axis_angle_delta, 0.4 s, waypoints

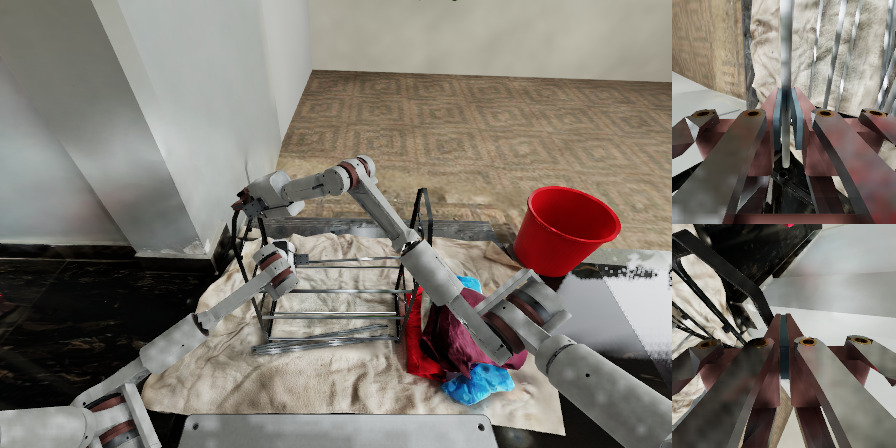R 662 228 561, 44 71 -55, 29 47 83, 0. L 680 123 325, 57 -5 -82, -82 -5 -57, 8. Base. Camera 113 1 1051, 71 0 -71, 0 -100 0

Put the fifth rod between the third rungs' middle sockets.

right position: -0.1 -0.1 -0.4; rotation: -0.91 0.39 0.10 1.5
left position: 0.1 0.6 -0.1; rotation: 0.77 0.49 0.42 0.2; gripper: 0.0
base: 0.0 0.0 0.0
